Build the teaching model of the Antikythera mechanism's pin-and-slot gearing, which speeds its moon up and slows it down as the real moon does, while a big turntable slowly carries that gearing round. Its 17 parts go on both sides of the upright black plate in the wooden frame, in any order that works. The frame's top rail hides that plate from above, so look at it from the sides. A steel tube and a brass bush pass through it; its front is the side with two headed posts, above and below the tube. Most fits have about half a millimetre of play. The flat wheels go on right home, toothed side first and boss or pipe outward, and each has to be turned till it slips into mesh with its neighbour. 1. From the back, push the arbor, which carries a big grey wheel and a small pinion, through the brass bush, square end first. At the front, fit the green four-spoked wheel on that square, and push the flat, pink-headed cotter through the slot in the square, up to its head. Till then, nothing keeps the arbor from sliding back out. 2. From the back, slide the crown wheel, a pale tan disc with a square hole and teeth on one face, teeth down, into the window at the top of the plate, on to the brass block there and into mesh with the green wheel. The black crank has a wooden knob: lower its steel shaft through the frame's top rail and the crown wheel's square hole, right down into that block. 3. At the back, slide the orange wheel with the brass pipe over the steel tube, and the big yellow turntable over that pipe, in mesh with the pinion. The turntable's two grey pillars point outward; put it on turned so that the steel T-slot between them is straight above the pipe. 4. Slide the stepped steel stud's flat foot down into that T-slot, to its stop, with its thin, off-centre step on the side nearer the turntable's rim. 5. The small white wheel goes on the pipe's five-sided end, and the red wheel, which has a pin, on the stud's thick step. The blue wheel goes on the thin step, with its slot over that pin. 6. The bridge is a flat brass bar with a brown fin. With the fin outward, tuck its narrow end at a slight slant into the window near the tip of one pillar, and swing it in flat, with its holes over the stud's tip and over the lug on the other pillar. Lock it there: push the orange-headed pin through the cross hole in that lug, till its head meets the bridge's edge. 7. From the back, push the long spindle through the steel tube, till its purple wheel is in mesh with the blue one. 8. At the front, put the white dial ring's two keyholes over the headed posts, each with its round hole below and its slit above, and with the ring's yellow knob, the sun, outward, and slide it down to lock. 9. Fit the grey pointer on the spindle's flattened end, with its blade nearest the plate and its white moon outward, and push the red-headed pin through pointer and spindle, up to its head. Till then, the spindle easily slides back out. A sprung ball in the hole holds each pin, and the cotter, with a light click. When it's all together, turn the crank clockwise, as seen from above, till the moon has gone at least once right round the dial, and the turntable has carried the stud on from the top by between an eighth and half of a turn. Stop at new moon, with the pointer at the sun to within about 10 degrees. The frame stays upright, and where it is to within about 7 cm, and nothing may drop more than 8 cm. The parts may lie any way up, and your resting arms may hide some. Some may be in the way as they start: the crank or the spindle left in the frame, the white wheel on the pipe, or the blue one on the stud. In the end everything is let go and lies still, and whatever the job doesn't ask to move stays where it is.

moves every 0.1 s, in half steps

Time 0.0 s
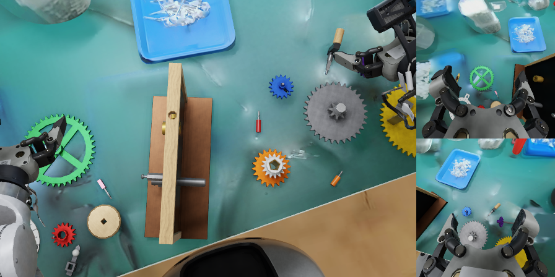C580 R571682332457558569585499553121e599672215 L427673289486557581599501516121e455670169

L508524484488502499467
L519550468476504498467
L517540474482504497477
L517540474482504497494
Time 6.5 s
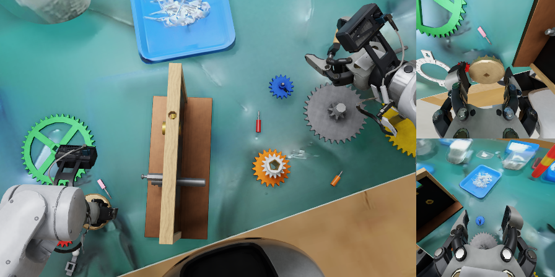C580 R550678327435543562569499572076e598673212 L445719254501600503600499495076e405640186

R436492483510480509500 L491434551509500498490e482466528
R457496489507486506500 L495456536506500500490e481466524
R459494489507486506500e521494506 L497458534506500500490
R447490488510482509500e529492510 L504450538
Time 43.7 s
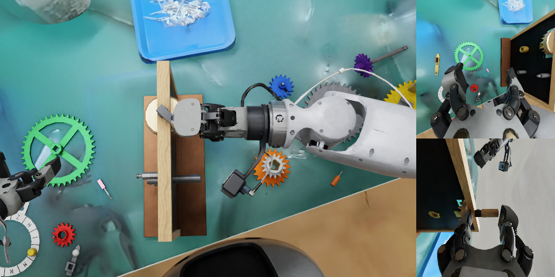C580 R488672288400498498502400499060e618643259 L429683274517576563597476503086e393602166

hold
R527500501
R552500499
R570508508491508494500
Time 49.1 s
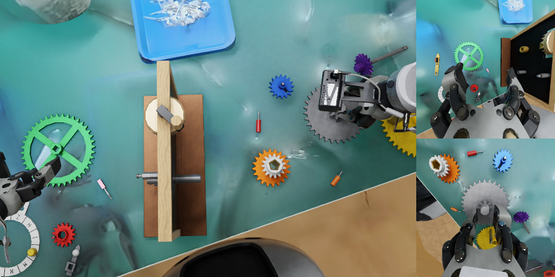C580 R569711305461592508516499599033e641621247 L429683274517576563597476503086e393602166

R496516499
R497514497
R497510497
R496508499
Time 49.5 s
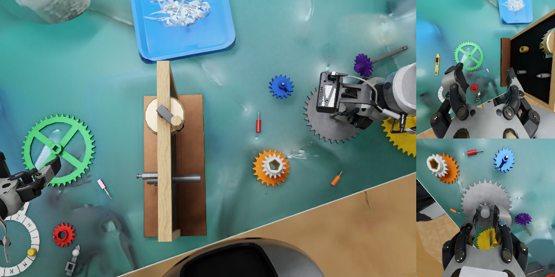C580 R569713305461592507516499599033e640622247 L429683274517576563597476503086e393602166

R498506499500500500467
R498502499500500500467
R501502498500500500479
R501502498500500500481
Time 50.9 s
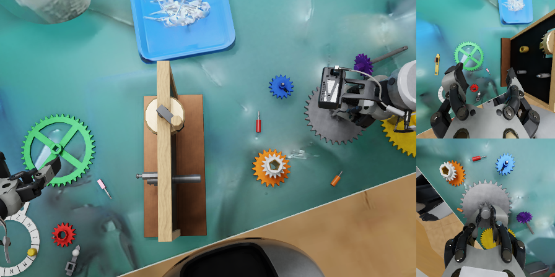C580 R567707303457590503520506598020e641620247 L429683274517576563597476503086e393602166

R462474502483520526490
R466486503481522526490
R465496501479522525490
R461498498481522526490
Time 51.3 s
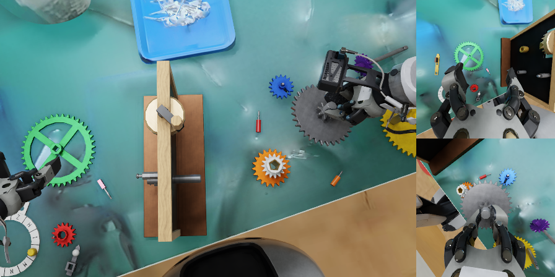C580 R560705303442581499532524591020e640622247 L429683274517576563597476503086e393602166

R461500498481522526490
R462500494479520525490
R462502494479520525490
R460500494479520525490
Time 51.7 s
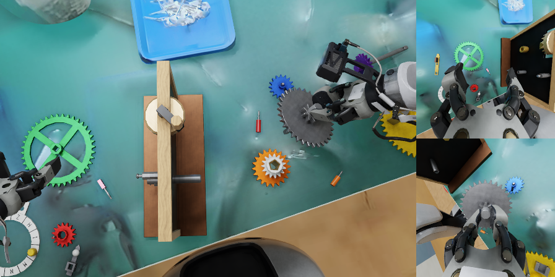C580 R553706302428570497540544581020e639625248 L429683274517576563597476503086e393602166

R460500494479520525490
R462500494479522525490
R462500494479522525490
R463502492479520525490
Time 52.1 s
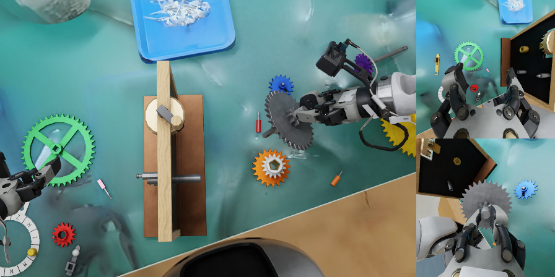C580 R546706301417556500542562566020e637629247 L429683274517576563597476503086e393602166

R460502494479520525490
R461500492478520527490
R461498492478520527490e488536489
R461500492479520525490e487538486
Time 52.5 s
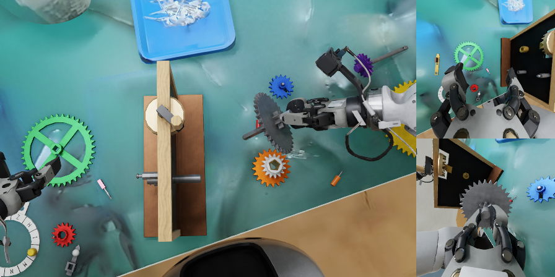C580 R539707299409541505538578549020e635634246 L429683274517576563597476503086e393602166

R460498496478522527490
R460496496478522527490
R460496496478522527490
R460496496478522527490
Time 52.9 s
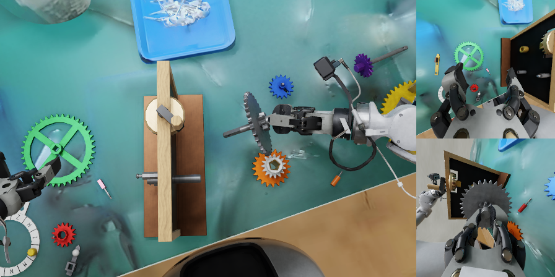C580 R532708298405526515529591531020e632641244 L429683274517576563597476503086e393602166

R460498494478520527490
R460498494480520528490
R458498493481522526490
R458498493478522527490
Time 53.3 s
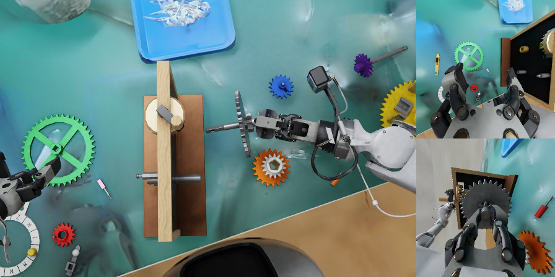C580 R525709297405512527516598513020e628648241 L429683274517576563597476503086e393602166

R456496493479518525490
R458496493484516523490
R462494494487514519490e475536477
R468494498493508511490e480528480
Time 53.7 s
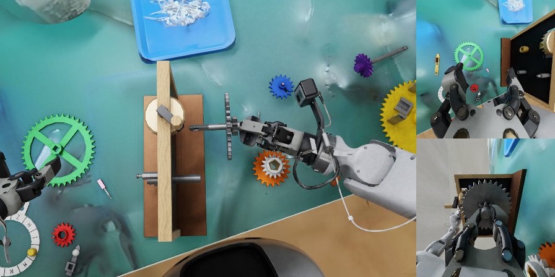C580 R518709295407504536504600501020e624654238 L429683274517576563597476503086e393602166

R474490504498504506490
R482488506
R482490504
R484490506
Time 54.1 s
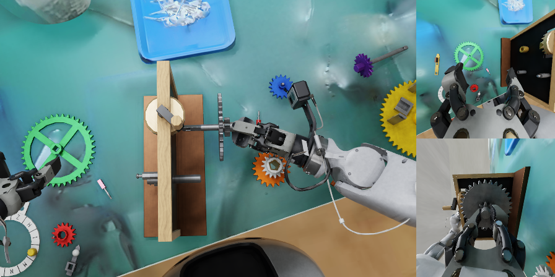C580 R514709295407503537503600500020e622657237 L429683274517576563597476503086e393602166

R484490506499502504490
R484490506
R486490505
R490490506
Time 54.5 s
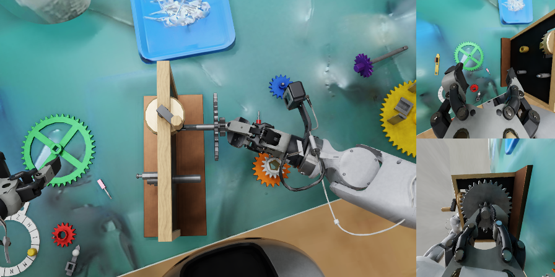C580 R512709295407503538503600499020e621657237 L429683274517576563597476503086e393602166

R495490505
R497490505
R497490505
R497490505
R497490505
R497490505
R497492503
R498492501
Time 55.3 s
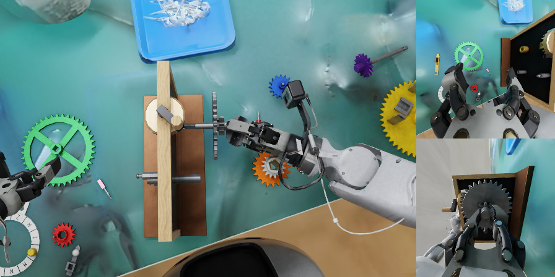C580 R512709295407502538502600499020e620658237 L429683274517576563597476503086e393602166

R499494502
R499496502
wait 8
R502500501502498501490
hold
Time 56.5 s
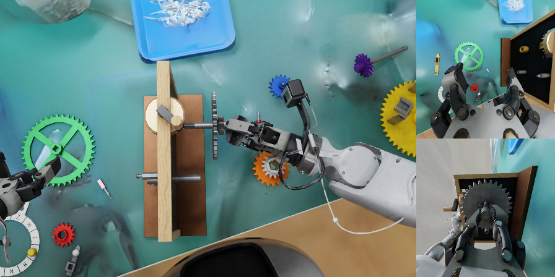C580 R512708296407501537501600500020e620658237 L429683274517576563597476503086e393602166

hold
hold
R494502498
R490500499
R488502499
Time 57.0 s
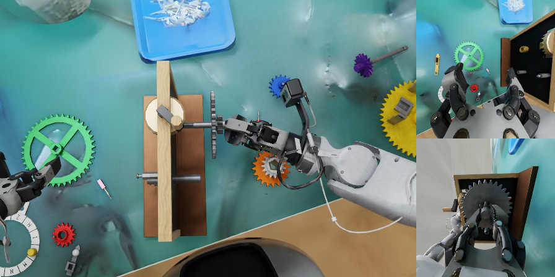C580 R511708296407501537501600500020e620658237 L429683274517576563597476503086e393602166

R488502499
R488504497
R490504497
R494502498
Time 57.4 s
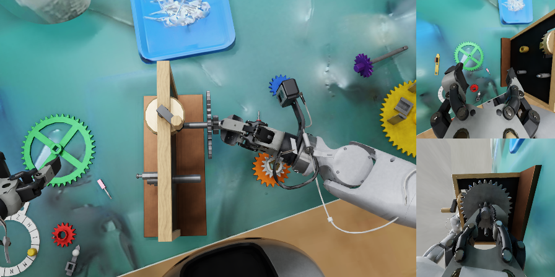C580 R509708296407501537501600500020e619659237 L429683274517576563597476503086e393602166

hold
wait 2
R488502499
R478502498
R471500499
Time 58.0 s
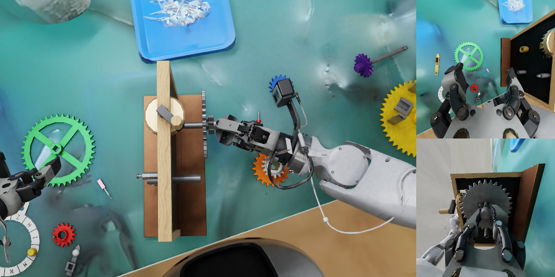C580 R506708296407501537502600500020e617659238 L429683274517576563597476503086e393602166

R474502497
R482502497
R486502498
R486502498
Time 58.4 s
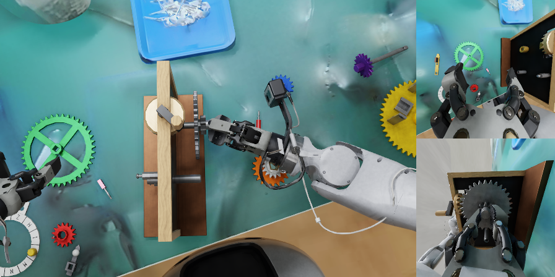C580 R502708296407501537501600500020e615661238 L429683274517576563597476503086e393602166

R486502498
R492502498
R492502498
R492502498
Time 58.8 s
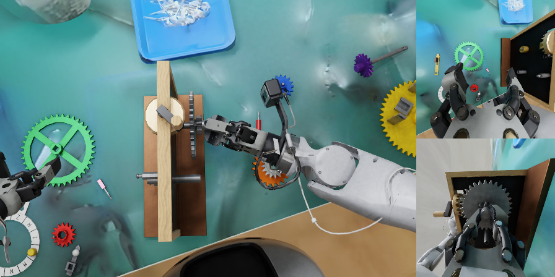C580 R501708296407501537501600500020e614661238 L429683274517576563597476503086e393602166

R490502497
R490502497
R492502498
R496502499
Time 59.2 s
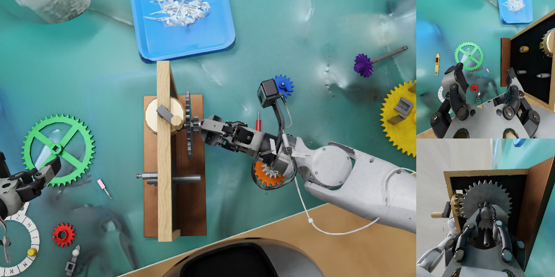C580 R499708295407501537501600500020e613662238 L429683274517576563597476503086e393602166

hold
hold
R488502499501500498507
R480502499
R484502498
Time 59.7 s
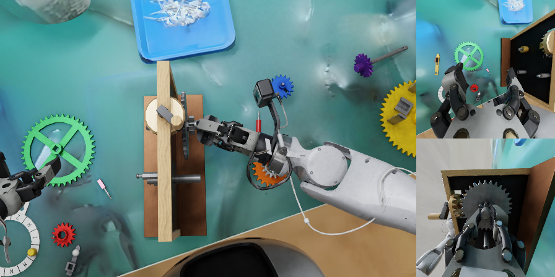C580 R497708296407502537502600501020e611663239 L429683274517576563597476503086e393602166

R486502498
R484502498
R484502498
R488502497
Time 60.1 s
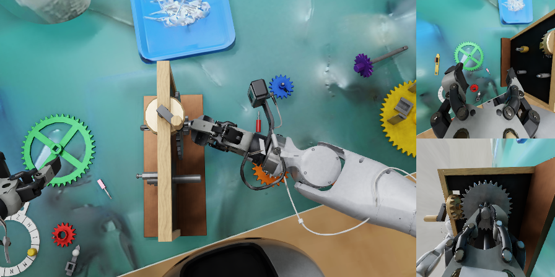C580 R494708295407502537502600501020e610663239 L429683274517576563597476503086e393602166

R490502497
R490502497
R490502497
R490502499
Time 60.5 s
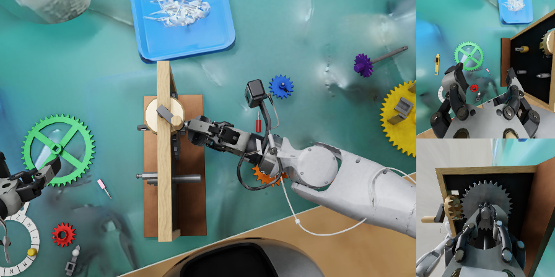C580 R493708295407502537502600501020e609664239 L429683274517576563597476503086e393602166

R488502499
R492502498
R496502499
hold
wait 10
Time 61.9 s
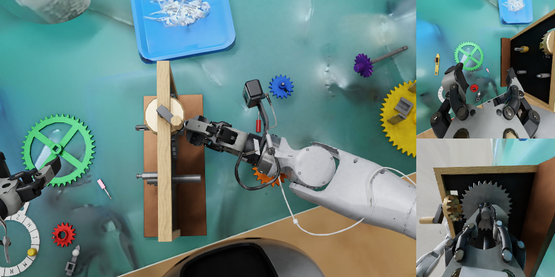C580 R492708295407502537502600501020e608664239 L429683274517576563597476503086e393603167

L492528508497498503460
L486556515494494509460
L486572515491494512462
L490572516491496510481
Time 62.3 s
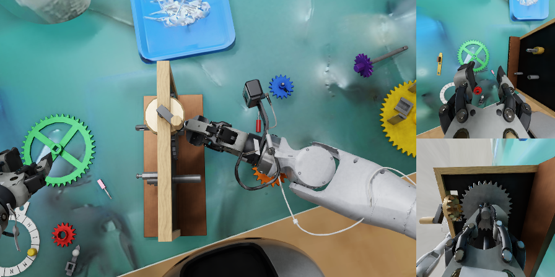C580 R492708295407502537502600501020e608664239 L426693277510579561598482508042e392607173

L488574515491494510492
L491550510492496508500
L494550509492498508500
L486560515493496511500
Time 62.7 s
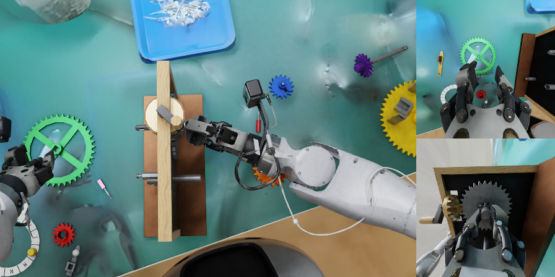C580 R492708295407502537502600501020e608664239 L423704280502582557599490512037e393613180

L486574515491494512500
L491550510494496507500
L494546509495498505500e513534522
L489550512494496507500e515538522
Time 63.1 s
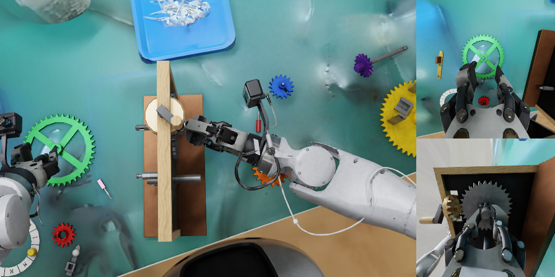C580 R492708295407502537502600501020e608664239 L420715282495585553599496515037e395620186

L493550511494496507500
L496538509495498505500
L497530505495498503500
L497526503
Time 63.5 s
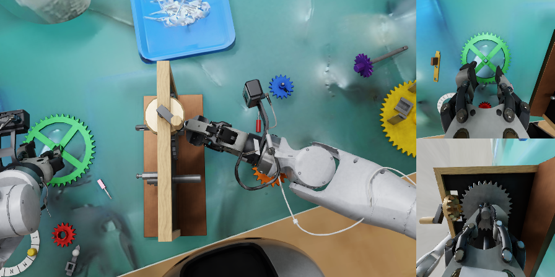C580 R492708295407502537502600501020e608664239 L419722284492586550599499517037e398624191

L499522504
L499518504
L499516502
L499516502
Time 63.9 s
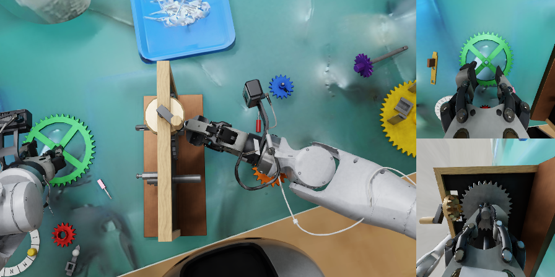C580 R492708295407502537502600501020e608664239 L419725285492586550599500517037e399626192

L499518502
L501516502499500502500
L500512500
L502506499
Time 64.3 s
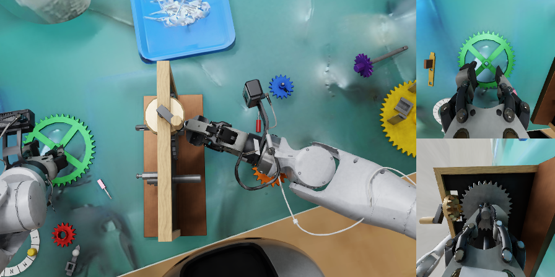C580 R492708295407502537502600501020e608664239 L419727285491586550599500517037e400628193

hold
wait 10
L499512504
L498522508
L498526506
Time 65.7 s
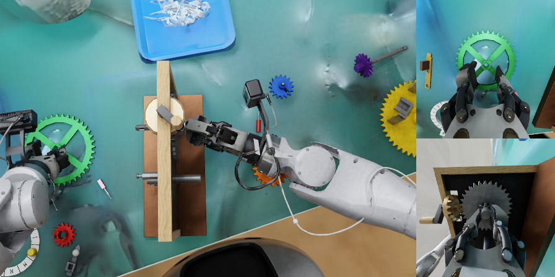C580 R492708295407502537502600501020e608664239 L419730286491586550599500517037e401629194

L497516503
L498512501
L497512503
L499516504
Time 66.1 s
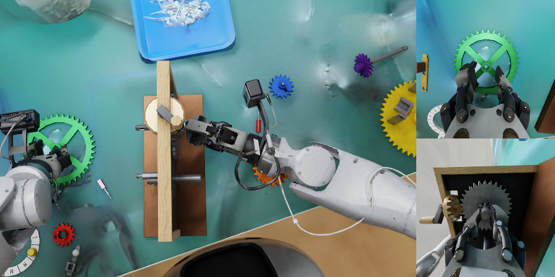C580 R492708295407502537502600501020e608664239 L419733287491586550599500517037e402631196

L497516503
L498512501
L498508501
L499508502
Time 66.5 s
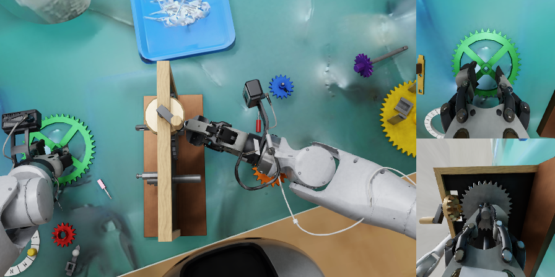C580 R492708295407502537502600501020e608664239 L419735287491586550599500517037e403632197

L498504501500500500463
L498502499500500500463
L498500499500500500476
L498500499500500500477
L498500499500500500477
L498500499500500500477
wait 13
L500474500
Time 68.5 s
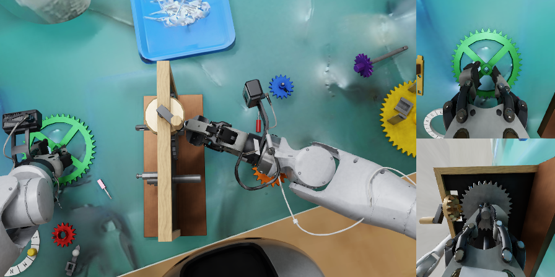C580 R492708295407502537502600501020e608664239 L419735287491587549599500517024e402631196

L500448500
L516436510504502485490
L531438514506502469490
L530452512506502462490
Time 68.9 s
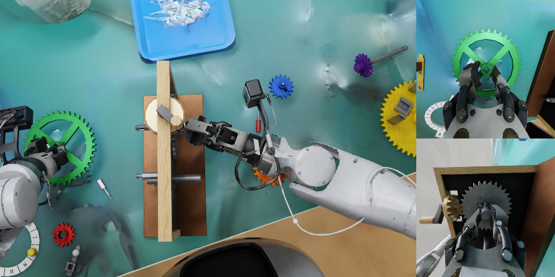C580 R492708295407502537502600501020e608664239 L423725287505586550598486516024e399627193

L530464512506502462490
L530476510504502462490
L531478508504502462490
L529478510506500462490
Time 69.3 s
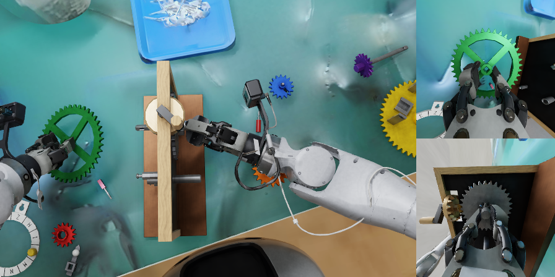C580 R492708295407502537502600501020e608664239 L430720288529580553590458513024e398627190

L529478510506500462490e506518491
L531478508504502462490e510522494
L535478509504502462490
L536478512506502462490
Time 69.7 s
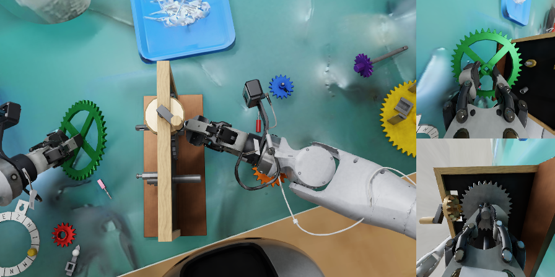C580 R492708295407502537502600501020e608664239 L436716289550567554575435510024e400630189

L536478512506502462490
L537480510504502460490
L537480510504502460490
L535480509504502462490
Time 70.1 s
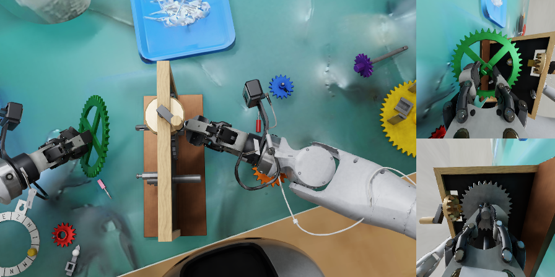C580 R492708295407502537502600501020e608664239 L443712290568549555554416507024e403635192

L537478510504502462490
L536478512506502460490
L537478510506502460490
L537478510504502462490
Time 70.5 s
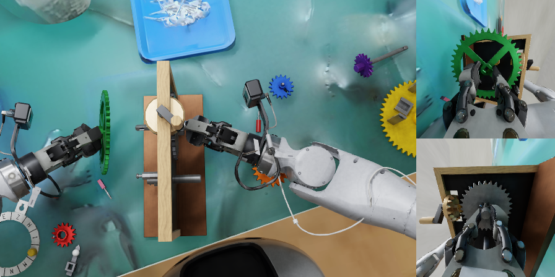C580 R492708295407502537502600501020e608664239 L450708291579526555529404504024e410642196

L539478510504502460490
L540482513506502462490e560550530
L539490510504502468490
L530490512503500474490
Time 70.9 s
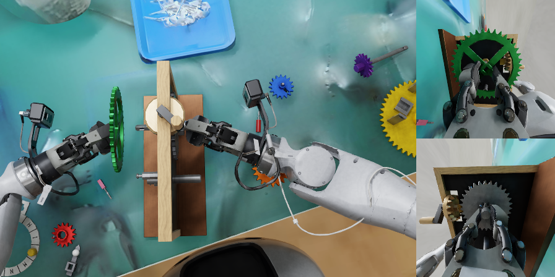C580 R492708295407502537502600501020e608664239 L457705292584505553506400501024e419650202

L523498508502500486490
L519504507503498495490
L517504507
L515504504
